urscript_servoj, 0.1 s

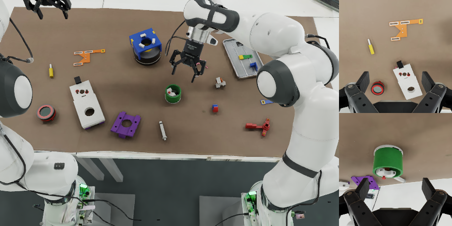R joints 16 32 10 -91 27 92 42, 450 -46 90, -62 28 -73, -40 -91 -1, 87. L joints 1 0 -1 -98 0 97 -1, 554 443 306, -4 1 -100, 7 -100 -1, 88. Camera -181 9 1031, 44 0 -90, 3 -100 2
servoj([0.2745, 0.5514, 0.1712, -1.5842, 0.4662, 1.6132, 0.7288]) # right
rq_move(1) # right
servoj([0.0167, 0.0023, -0.0215, -1.7162, 0.0026, 1.6912, -0.0120]) # left
rq_move(0) # left

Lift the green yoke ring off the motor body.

servoj([0.2818, 0.5730, 0.1778, -1.5731, 0.4912, 1.6259, 0.7549]) # right
